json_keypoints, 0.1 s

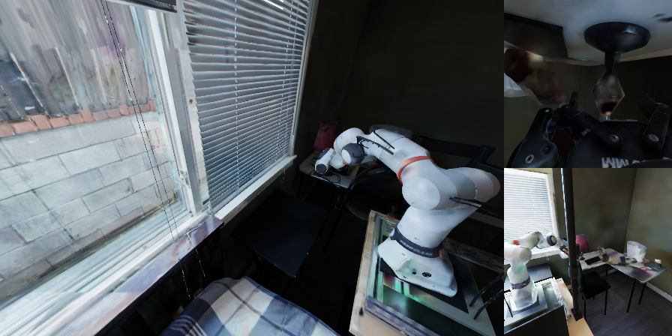R 743 486 89, 95 17 -26, -20 97 -10, 85. Camera -662 238 777, 70 48 -52, 57 -82 2
{"arm": {"points": [629.6, 465.2, 120.5, 754.2, 434.7, 94.3, 732.8, 536.9, 83.6]}}

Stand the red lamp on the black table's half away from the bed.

{"arm": {"points": [629.4, 465.4, 120.2, 753.6, 436.6, 94.0, 733.2, 535.0, 83.7]}}
